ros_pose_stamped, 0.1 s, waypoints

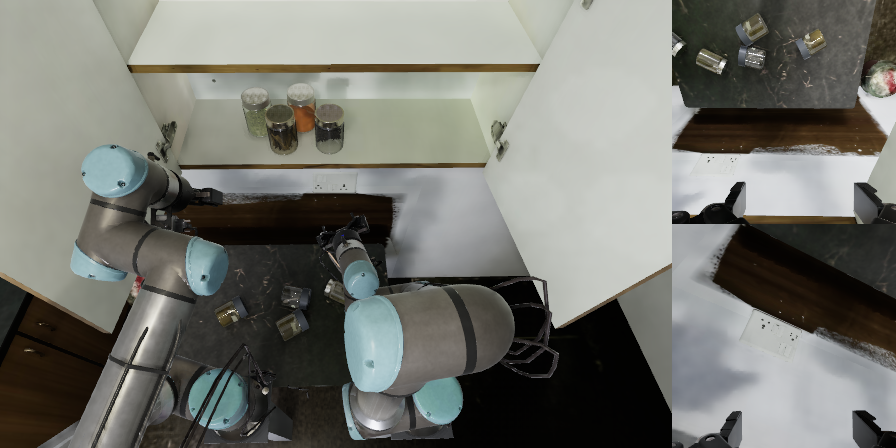R 471 -31 555, 85 15 -50, -32 91 -27, 88. L 377 299 782, 47 -1 -88, 0 100 -1, 87. Camera -111 -2 1432, 55 -2 -84, -2 -100 1
right_pose: {position: {x: 0.4705, y: -0.0313, z: 0.5546}, orientation: {x: -0.212, y: 0.839, z: -0.037, w: 0.500}}
right_gripper: {position: 0.0876}
left_pose: {position: {x: 0.3768, y: 0.2986, z: 0.7819}, orientation: {x: -0.003, y: 0.970, z: -0.005, w: 0.244}}
left_gripper: {position: 0.0873}

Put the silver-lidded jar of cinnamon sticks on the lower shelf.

right_pose: {position: {x: 0.4646, y: -0.0339, z: 0.4374}, orientation: {x: -0.306, y: 0.881, z: -0.053, w: 0.357}}
